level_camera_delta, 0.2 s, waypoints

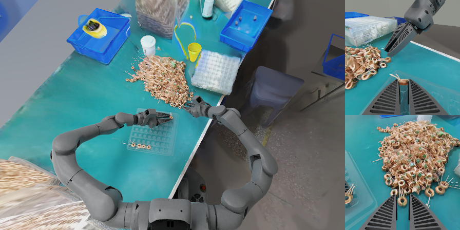R 106 1101 581, -48 71 52, 73 0 68, 26. L -5 1111 497, 82 50 27, 31 0 -95, 18. Camera 1143, 1 91 42, 100 -1 0

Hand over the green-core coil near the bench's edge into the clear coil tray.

R498501502500500500501 L501498501501500500488
